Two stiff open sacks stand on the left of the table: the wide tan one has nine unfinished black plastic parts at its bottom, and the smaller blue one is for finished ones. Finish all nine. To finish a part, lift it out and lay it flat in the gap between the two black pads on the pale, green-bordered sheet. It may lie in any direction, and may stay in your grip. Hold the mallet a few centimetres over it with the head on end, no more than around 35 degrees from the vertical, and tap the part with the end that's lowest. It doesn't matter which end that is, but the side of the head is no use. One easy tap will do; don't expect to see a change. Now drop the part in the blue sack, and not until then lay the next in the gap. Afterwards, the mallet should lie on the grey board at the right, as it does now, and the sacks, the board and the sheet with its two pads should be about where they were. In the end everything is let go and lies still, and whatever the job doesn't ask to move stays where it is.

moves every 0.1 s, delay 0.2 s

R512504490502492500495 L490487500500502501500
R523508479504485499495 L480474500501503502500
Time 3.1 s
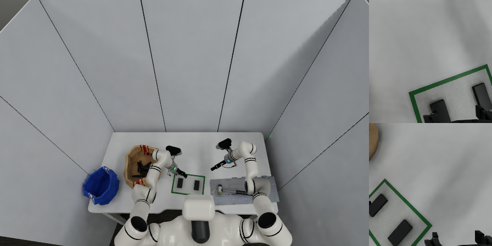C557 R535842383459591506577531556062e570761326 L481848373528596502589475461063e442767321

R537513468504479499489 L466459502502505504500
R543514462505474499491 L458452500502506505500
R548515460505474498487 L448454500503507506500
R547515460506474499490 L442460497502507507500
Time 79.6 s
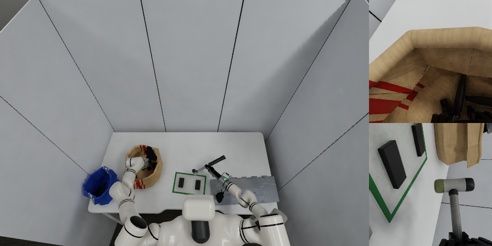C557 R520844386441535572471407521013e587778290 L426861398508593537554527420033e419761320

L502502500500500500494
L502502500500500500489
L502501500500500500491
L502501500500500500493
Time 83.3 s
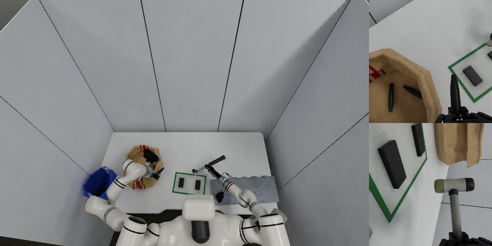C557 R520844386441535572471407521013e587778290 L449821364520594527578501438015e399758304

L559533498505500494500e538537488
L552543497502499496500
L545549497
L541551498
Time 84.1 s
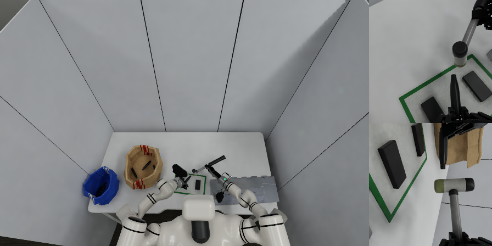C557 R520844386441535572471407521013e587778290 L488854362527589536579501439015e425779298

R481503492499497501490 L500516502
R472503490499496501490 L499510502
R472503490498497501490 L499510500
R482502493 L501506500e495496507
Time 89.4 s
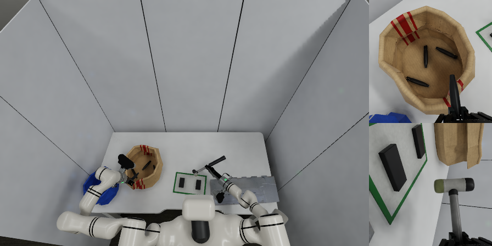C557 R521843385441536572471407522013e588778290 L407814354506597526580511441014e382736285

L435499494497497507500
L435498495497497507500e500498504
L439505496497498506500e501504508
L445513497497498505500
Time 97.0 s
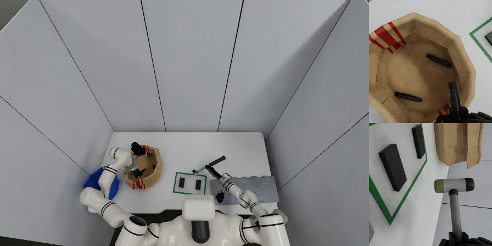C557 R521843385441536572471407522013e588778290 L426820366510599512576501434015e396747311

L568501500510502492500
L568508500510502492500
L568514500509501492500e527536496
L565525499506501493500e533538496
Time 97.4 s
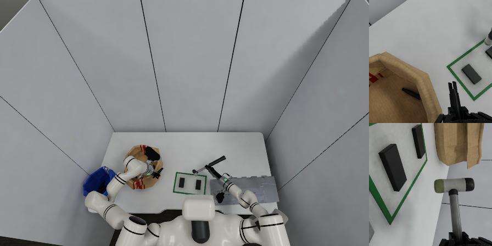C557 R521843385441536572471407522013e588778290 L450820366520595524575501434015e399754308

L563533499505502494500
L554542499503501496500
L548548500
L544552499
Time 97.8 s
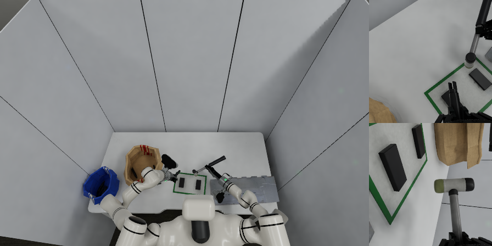C557 R521843385441536572471407522013e588778290 L477834365528590533574501433015e413769306

L543552499
L532547499
L522542499
L510529500
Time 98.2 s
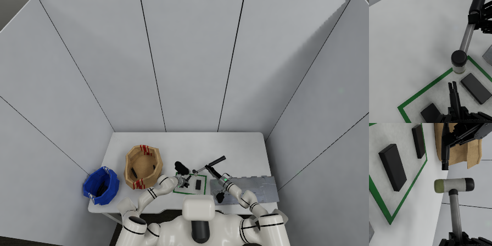C557 R521843385441536572471407522013e588778290 L492856364529590532574500433015e425776304

L506517499e502497508
R490502497500499501490 L503511501e498494510
R481503494499497501490 L498508504
R473503493499496501490e490502506 L496505502
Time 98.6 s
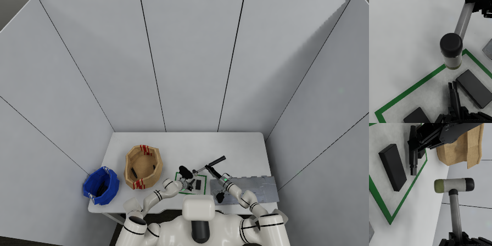C557 R521844385441536572471407522013e588778290 L495865363530590532574499433015e430778304

R472502494499497501490 L495502499
R483501496 L496502499
R493499498 L497502499e496496504
R499500500 L498501499e497496505
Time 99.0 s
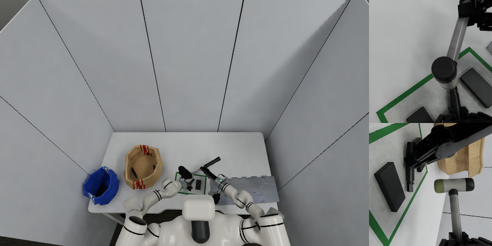C557 R511845383437536569471407522013e584778291 L494866364530590533574500433015e429777305

L497501500
L498501500
hold
hold
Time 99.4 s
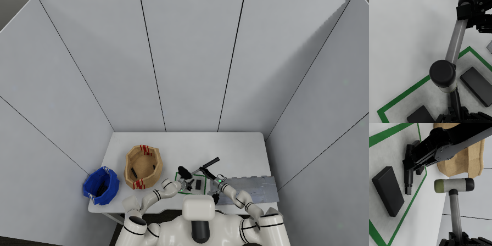C557 R511845383437536569471407522013e584779291 L493866364530590532574500433015e428776306

R498499500
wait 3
R505520494496501495490
R510541488493502490490
R501510496498500498490
R487467507505498508490
R489470507506498507490
R499491503
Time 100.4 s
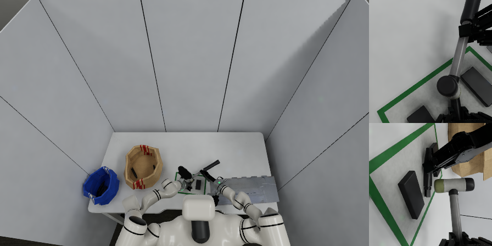C557 R511850381439541568468409526013e582779291 L493866364530590532574500433015e428776306

R504504500
R502501500
hold
hold
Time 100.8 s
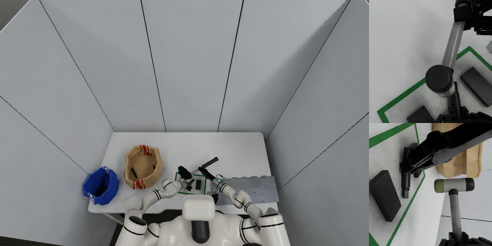C557 R510845383437536569471407522013e583779291 L493866364530590532574500433015e428776306

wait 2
R508500502500501499490 L497486500
R515499504 L494471500
R525498508501503499490 L487451501
R532497510502504499490 L478442499
R521498506 L470440499
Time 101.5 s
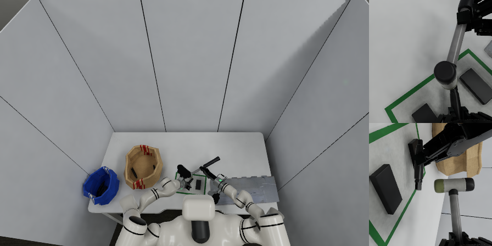C557 R515844384438536570471407522013e585778291 L490856363529590531574499433015e422773307

R509502501 L468441498
L463444497501499501500
L460446496500498501500
L452455494499496502500
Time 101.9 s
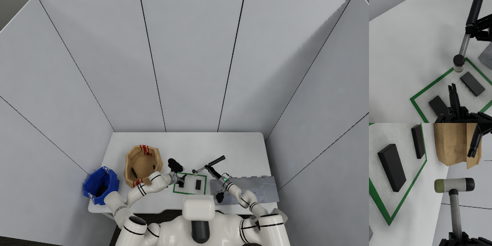C557 R520844386440535572471407521013e588778290 L477831362529590532575500434015e408764308

L445463494499495503500
L438475492497492504500
L434484491497490504500
L433493490496489505500e478484469
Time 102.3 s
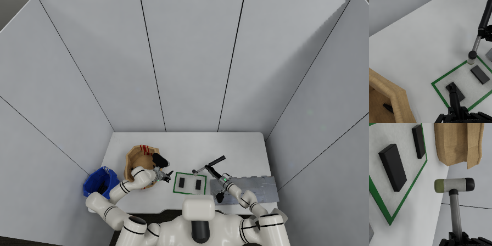C557 R520844385440535572471407521013e588778290 L459817361525591532579500439015e396754305

L433498490496488505500e484487470
L434501490495487504500
L432501490495487504500
L433499491496487505500
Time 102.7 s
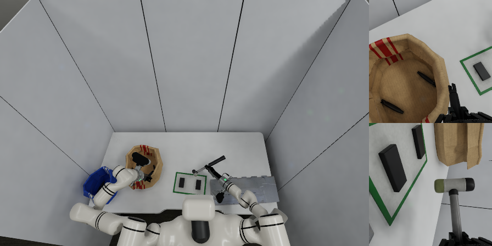C557 R520844385440535572471407521013e588778290 L428814359512595529589503454015e386745294

L434499491496486505500
L434499492496487504500
L434500492496487504500
L434499492497487505500e498495496
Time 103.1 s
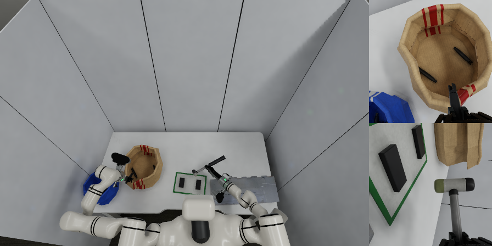C557 R520844385440535572471407521013e588778290 L400814356500597524595507471015e383739287

L435499493497488505500e499497500
L442510493497490503500
L448517497498492502500
L461527500499495501500
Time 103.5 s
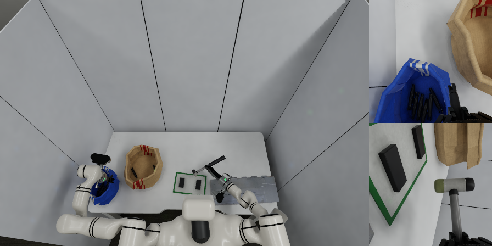C557 R520844385440535572471407521013e588778290 L376815353491598519598512486015e382737286

L472533503
L489522504501500499521
L499507504501500499521
L502500505502501500514
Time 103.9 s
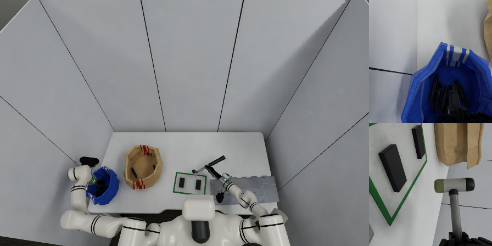C557 R520844385440535572471407521013e588778290 L359825352488598516599514491018e383740289

L502500504
L502500503
L501500503
L501500503
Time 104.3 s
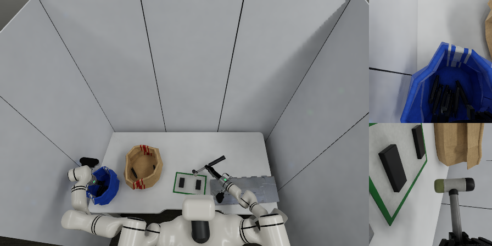C557 R520844385440535572471407521013e588778290 L359826353488598517599513491035e384741289

L501500503
L501500503
L501500503
L501500502
hold
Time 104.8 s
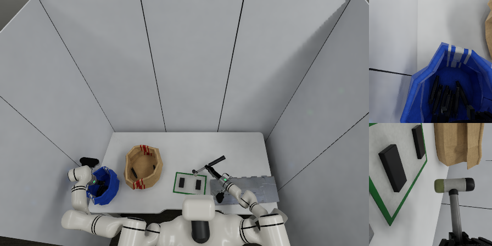C557 R520844385440535572471407521013e588778290 L360826353488598517599513491035e384741289

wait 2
L510490506
L519481511
L534478521501496501500
L546479526501492501500
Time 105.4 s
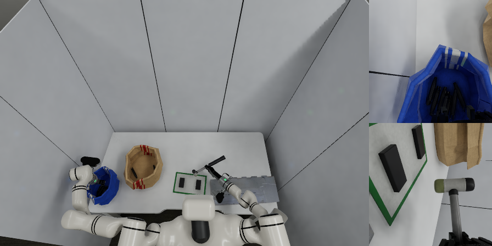C557 R520844385440535572471407521013e588778290 L362824355488598517599513492035e384741290

L556493528502489501510
L557507527504484501510
L561513526504483501513
L561513526503483501509
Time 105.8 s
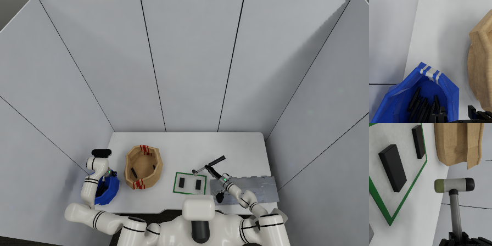C557 R520844385440535572471407521013e588778290 L381819364484597518598515511041e387742297

L560517528504484501512
L558522528504483501508
L543538524502487500507e544528528
L528551522501491500500e542527519
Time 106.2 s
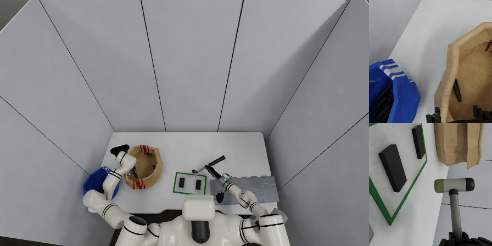C557 R520844385440535572471407521013e588778290 L404826373476596518590515540056e398751310

L508560513500494500500
L496560511
L493536504
L500510501
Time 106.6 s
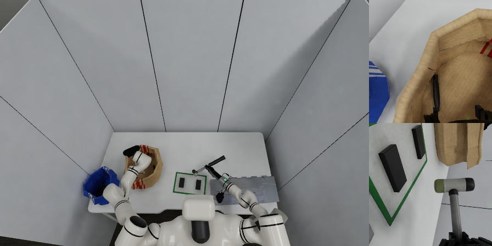C557 R520844385440535572471407521013e588778290 L412847381474595517585514551061e413760318

L503499503
hold
hold
hold
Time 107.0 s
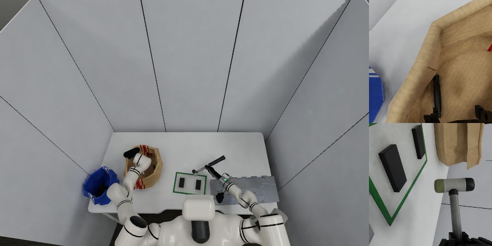C557 R520844385440535572471407521013e588778290 L411852382474595517585514551061e417762318

L494509501
L489517502
L490521501
L494522503
L497518503
L499513502
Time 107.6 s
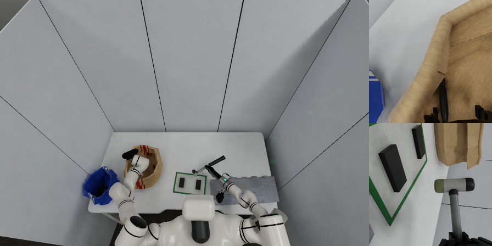C557 R520844385440535572471407521013e588778290 L406859383474595516585515551061e419762319

L500507502500499499489
L501503501500499499489
L501501502500500500481
L501501501500500500487
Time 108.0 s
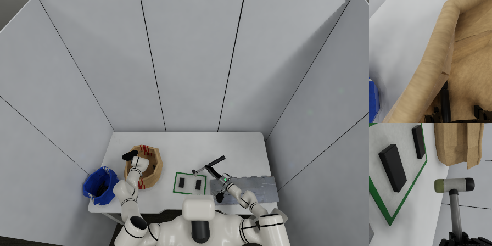C557 R520844385440535572471407521013e588778290 L405864383474595516584514552052e423762322

L500501501500500500480
L500502501500500500486
L500502501500500500485
L501502501500500499491
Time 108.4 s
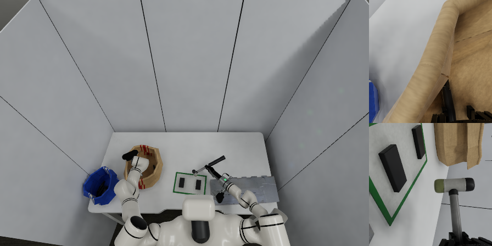C557 R520844385440535572471407521013e588778290 L405864384474595516584515552031e424762322

L501502500500500499487
L501501500500500500491
L501500501500500500495
hold
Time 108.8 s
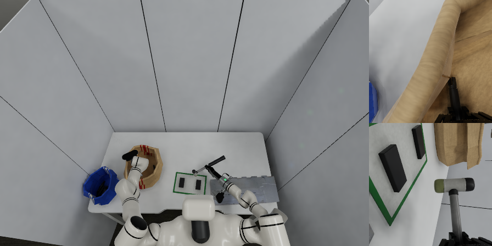C557 R520844385440535572471407521013e588778290 L405865384474595516585514551015e425761323

hold
hold
L500500500500500500506
L506487499500503500500
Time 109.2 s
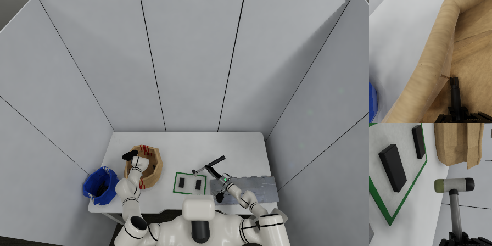C557 R520844385440535572471407521013e588778290 L405865384474595516585514551015e423761322

L512473499499505499500
L517463504497517498500
L522459507495528498500
L519459502495531497500
L510461492495531497500
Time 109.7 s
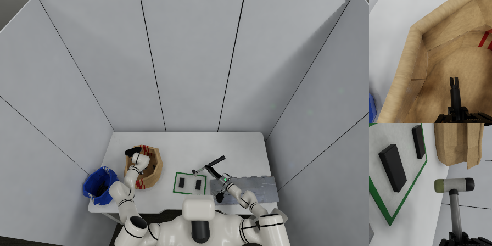C557 R520844385440535572471407521013e588778290 L413854385480597517593513533015e417760320

L498464482495530497500
L492466476494530497500
L489467472494530498500
L489467472494530497500
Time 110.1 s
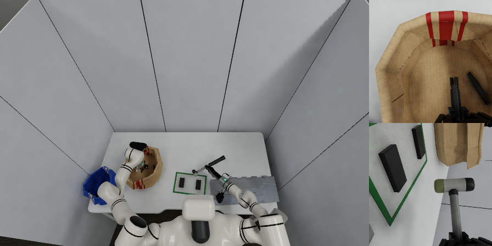C557 R520844385440535572471407521013e588778290 L418837379495599515597508478015e406753317

L489467471494530497500
L488466471495529498500
L492480483497516499500
L494494495
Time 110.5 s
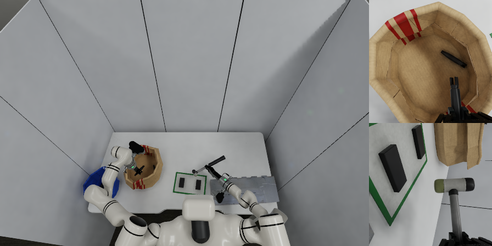C557 R520844385440535572471407521013e588778290 L416823368505600507576501435015e397745314

L498500498
L499500498
hold
hold
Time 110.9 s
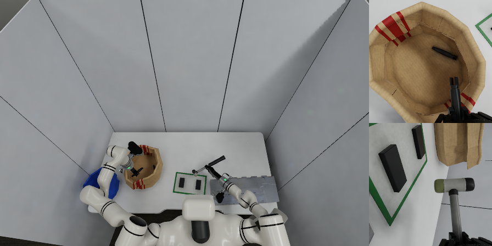C557 R520844385440535572471407521013e588778290 L414821367505600506574500433015e395743313

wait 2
L515500499501500499500
L531500499502500498500
L551501499504501496500
L561502498505500495500
L567504498506501495500
L567505499506501496500
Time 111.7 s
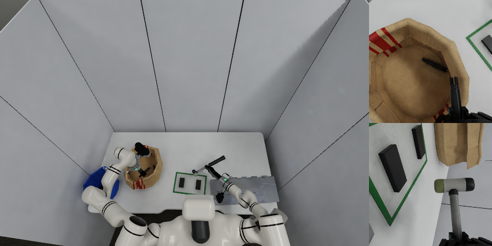C557 R520844385440535572471407521013e588778290 L429821366508599510576500435015e397746313

L568510500505502495500
L568514501505502495500
L565523500504501496500
L564529500504501497500e540530505
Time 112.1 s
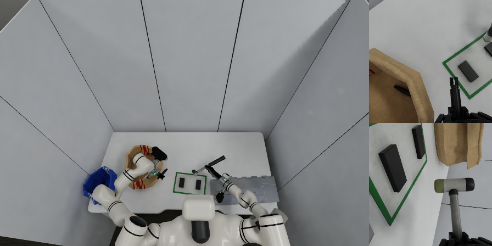C557 R520844385440535572471407521013e588778290 L455825364514598517576500435015e405755315

L556539499502501498500e541530500
L552546498
L546549498
L545549499
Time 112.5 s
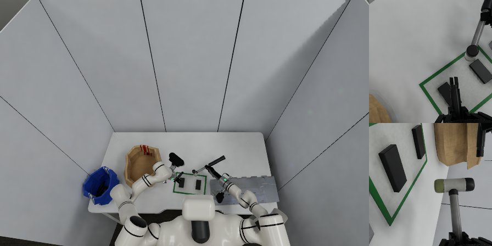C557 R520844385440535572471407521013e588778290 L477839364517596521576501435015e420765317

L533545498
L522541498
L509528499
L504517499e503498504
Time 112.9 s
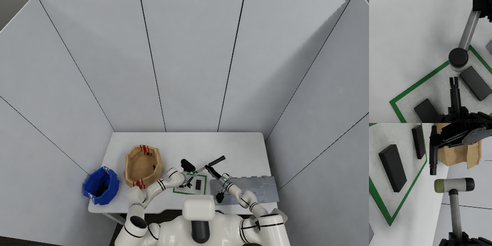C557 R520844385440535572471407521013e588778290 L492861363517596521576500435015e434772315

R491501498499499500490 L502511501e499495506
R481503495499498500490 L499508503
R474502493499497501490 L497505501
R473503493498497501490 L495503498
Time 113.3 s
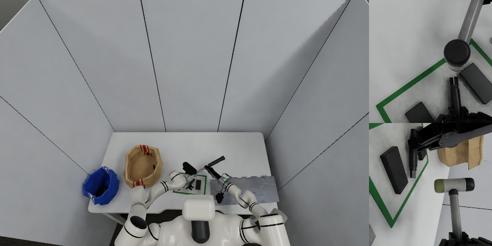C557 R517845385440536571471407522013e586778291 L493866363517596521576500435015e437772315

R485502497 L496501498
R495500499 L497501499e496497503
L498501500e497496504
L498501500
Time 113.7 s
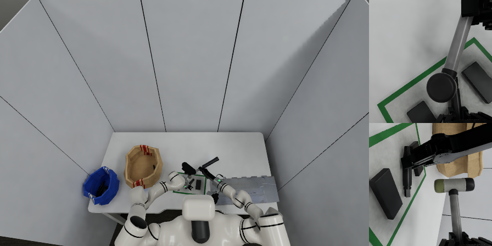C557 R510845383437536569471407523013e584779292 L492867362518596521576500434015e436772315

L498501500
L498501500
L498501500
L498501500
R506520493497501495490
R511541486494502489490
R501510495498500498490
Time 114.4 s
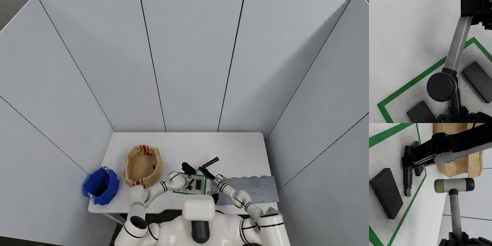C557 R511846383438538569470408523013e583779292 L492867362518596521575500434015e435771316

R485466507505498509490
R489469508506498507490
R498489504502500502490
R503502501
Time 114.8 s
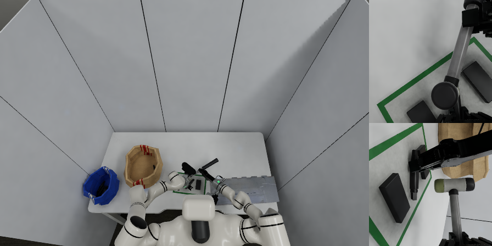C557 R509844382437535569471407522013e583779291 L492867362518596521575500434015e435771316

hold
hold
hold
R507499503 L496485500
